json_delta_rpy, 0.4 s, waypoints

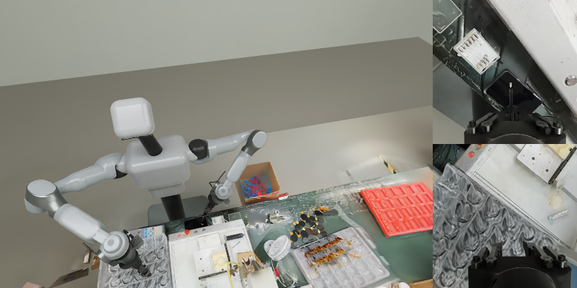R 482 -114 362, 13 15 -98, 77 61 20, 38. L 164 197 112, 3 -39 -92, 75 -60 28, 5. Camera 775 141 1547, -63 14 -77, 22 98 0

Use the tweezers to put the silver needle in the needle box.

{"right": {"position": {"x": 0.3, "y": 0.2, "z": 0.1}, "rotation": {"roll": 0.1, "pitch": 0.0, "yaw": -0.2}, "grip": 0.45}, "left": {"position": {"x": 0.7, "y": 0.0, "z": -2.3}, "rotation": {"roll": -0.2, "pitch": 0.2, "yaw": -0.3}, "grip": 0.04}}
